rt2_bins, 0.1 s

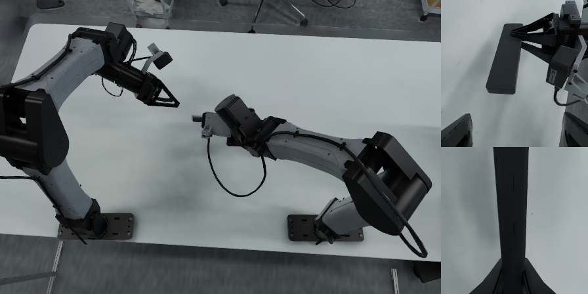R 291 -60 66, 57 21 -80, 82 -8 57, 13. L 312 103 153, -21 -80 -56, -61 -34 72, 68. Camera -50 -30 817, 33 0 -94, 1 -100 0

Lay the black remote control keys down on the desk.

0 128 128 128 127 126 132 255 128 127 126 129 127 128 80
